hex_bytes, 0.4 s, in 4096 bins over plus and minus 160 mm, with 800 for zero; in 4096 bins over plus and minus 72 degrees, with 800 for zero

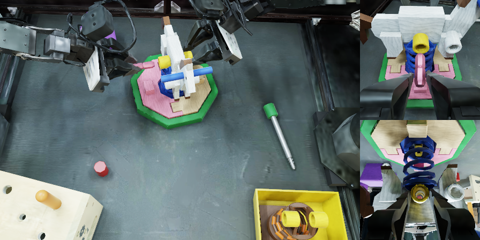R 45 558 432, -72 67 -20, 26 0 -96, 28. L -76 555 401, 82 53 22, 25 2 -97, 14. Camera 699, 4 90 44, 100 -5 0

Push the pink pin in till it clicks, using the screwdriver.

7FD803801800800800FFF80D7EE8138028027FCFFF
